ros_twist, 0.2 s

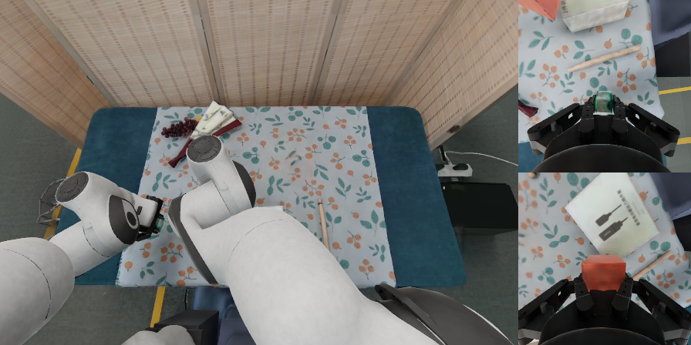R 439 104 129, 0 -1 -100, -84 54 0, 57. L 358 325 105, -2 -12 -99, -99 17 -1, 31. Camera 207 -11 879, 40 2 -92, 3 -100 -1

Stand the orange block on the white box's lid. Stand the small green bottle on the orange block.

right_twist: {linear: {x: -0.167, y: -0.173, z: 0.048}, angular: {x: 0.00, y: 0.01, z: 1.31}}
right_gripper: {position: 0.017}
left_twist: {linear: {x: 0.068, y: -0.083, z: 0.101}, angular: {x: 0.03, y: -0.01, z: -0.67}}
left_gripper: {position: 0.000}
